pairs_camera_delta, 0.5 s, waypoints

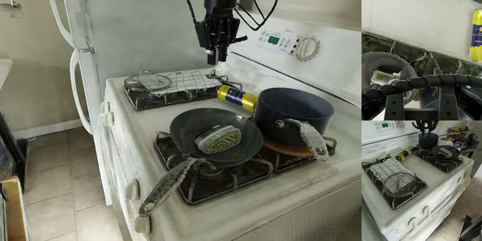R 93 -159 551, 2 87 48, 75 -34 58, 39. Camera 354, 4 -85 -53

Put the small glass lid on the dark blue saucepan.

position x=-161 y=-69 z=+145 rotation rx=-4.5 ry=-14.1 rz=-16.6 grip=+7
